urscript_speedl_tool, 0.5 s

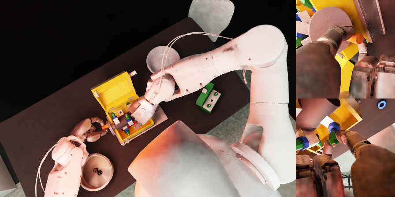R -26 876 155, -13 99 1, 86 11 50, 14, tips -48 -82 193, -47 -104 195, -28 -77 96, -8 -81 89, 10 -88 81. L -196 944 132, 64 76 11, -57 37 74, 15, tips -49 81 192, -48 104 192, -29 79 95, -10 81 92, 9 87 81. Camera 1038, 0 96 27, 100 0 0

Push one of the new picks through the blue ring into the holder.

speedl(in_tool([0.000, 0.000, 0.012, 0.00, 0.00, 0.00]), a=5) # right
rq_move(255) # right
set_thumb([0.000, 0.000, 0.000]) # right
set_index([0.000, 0.000, 0.000]) # right
set_middle([0.000, 0.000, 0.000]) # right
set_ring([0.000, 0.000, 0.000]) # right
set_little([0.000, 0.000, 0.000]) # right
speedl(in_tool([0.001, 0.000, 0.000, 0.00, 0.00, 0.00]), a=5) # left
rq_move(255) # left
set_thumb([0.000, 0.000, 0.000]) # left
set_index([0.000, 0.000, 0.000]) # left
set_middle([0.000, 0.000, 0.000]) # left
set_ring([0.000, 0.000, 0.000]) # left
set_little([0.000, 0.000, 0.000]) # left
